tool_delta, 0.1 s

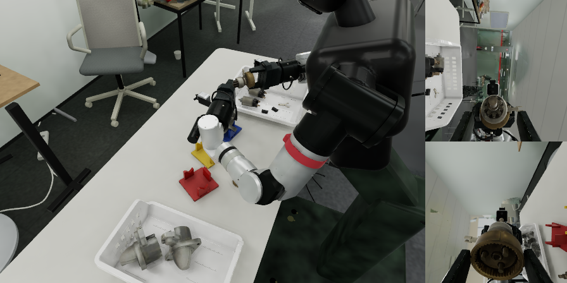R 153 592 885, -94 0 -35, 0 100 -1, 62. L 68 599 827, 30 -6 95, -9 -100 -3, 50. Camera 913, 0 73 68, 100 0 0

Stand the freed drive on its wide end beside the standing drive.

R500500500500500500459 L500500503500500500499
